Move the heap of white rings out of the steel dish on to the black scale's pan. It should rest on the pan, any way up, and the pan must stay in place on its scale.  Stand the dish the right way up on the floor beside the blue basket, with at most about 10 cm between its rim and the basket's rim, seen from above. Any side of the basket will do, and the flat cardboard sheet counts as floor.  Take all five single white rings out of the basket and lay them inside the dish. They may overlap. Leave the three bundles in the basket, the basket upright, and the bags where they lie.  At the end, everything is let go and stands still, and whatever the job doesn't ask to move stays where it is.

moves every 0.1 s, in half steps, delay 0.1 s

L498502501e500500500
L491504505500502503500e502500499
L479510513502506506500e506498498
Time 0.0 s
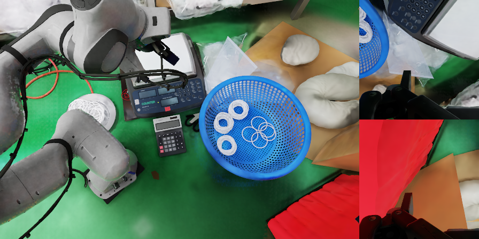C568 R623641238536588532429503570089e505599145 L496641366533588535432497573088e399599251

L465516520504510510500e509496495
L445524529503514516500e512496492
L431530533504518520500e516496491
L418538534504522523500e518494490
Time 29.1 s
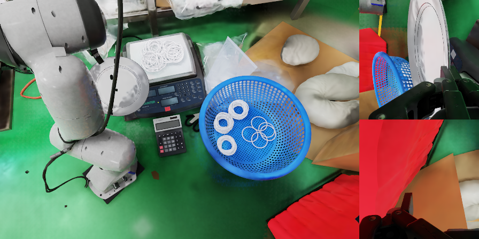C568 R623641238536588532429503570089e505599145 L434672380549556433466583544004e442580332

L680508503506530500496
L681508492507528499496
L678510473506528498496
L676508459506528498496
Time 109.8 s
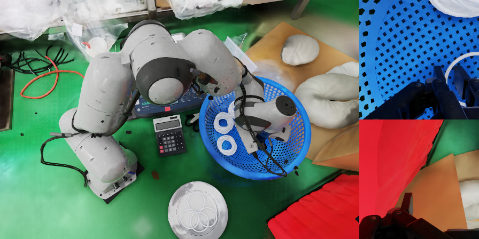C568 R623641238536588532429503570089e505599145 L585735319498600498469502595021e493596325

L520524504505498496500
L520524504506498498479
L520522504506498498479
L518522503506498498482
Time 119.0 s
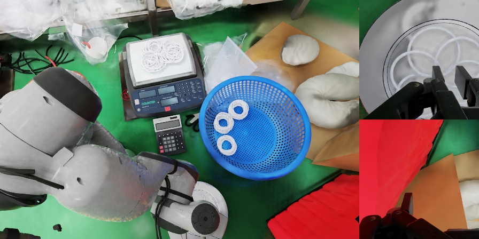C568 R623641238536588532429503570089e505599145 L518727246496600501465498594028e449575275

L543294534497506487522e259540460
L538314528497508484524
L521358530499506487515
L504412526500506494510
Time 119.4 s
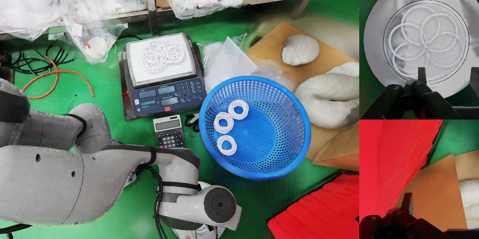C568 R623641238536588532429503570089e505599145 L524704252498600500465499594061e427576272

L499446520
L495470510
L494480502
L493484498
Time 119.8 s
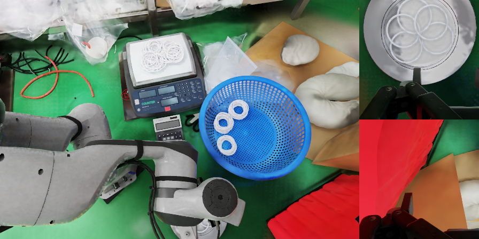C568 R623641238536588532429503570089e505599145 L525696255501600501465500594067e418579270

L493486498
L495486497
L495486497
L496486498
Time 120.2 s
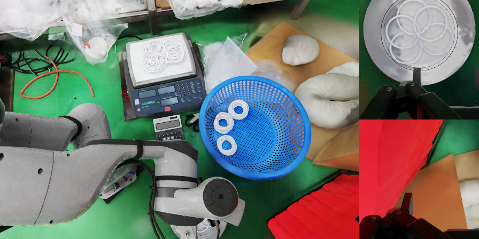C568 R623641238536588532429503570089e505599145 L525696255500600501466500594067e418579270

L497490500
L498494501
hold
hold
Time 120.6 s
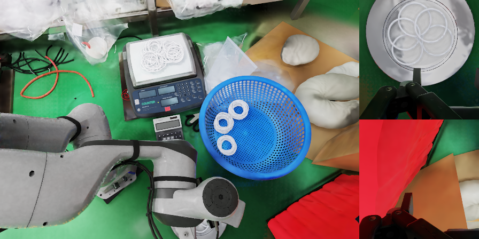C568 R623641238536588532429503570089e505599145 L524694255500600500467500595067e416580270

L501504502
L501504502
L500504500
L499504498
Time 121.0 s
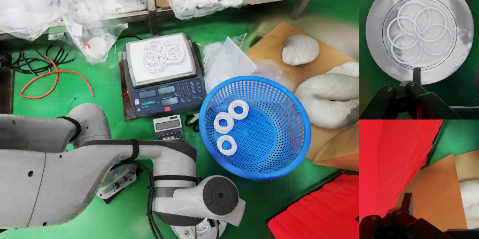C568 R623641238536588532429503570089e505599145 L525694255500600500467500594067e416580269

L499504498
L499504498
L499504498
L499504498
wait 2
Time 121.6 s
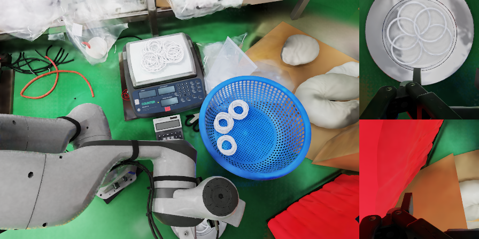C568 R623641238536588532429503570089e505599145 L524694255500600500467500595067e416580269

hold
hold
hold
hold
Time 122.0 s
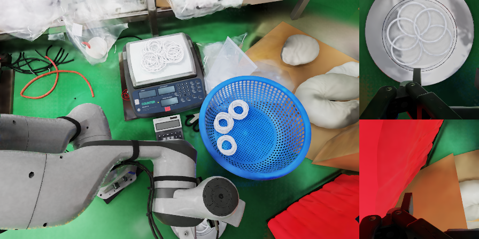C568 R623641238536588532429503570089e505599145 L524694255500600500467500594067e416580269

hold
hold
hold
hold
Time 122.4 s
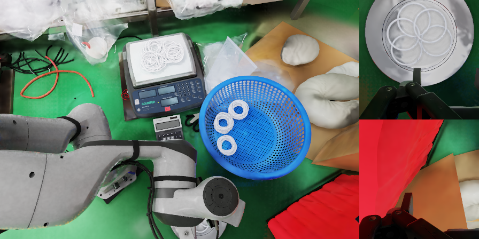C568 R623641238536588532429503570089e505599145 L524694255499600500467500594067e416580269

hold
hold
hold
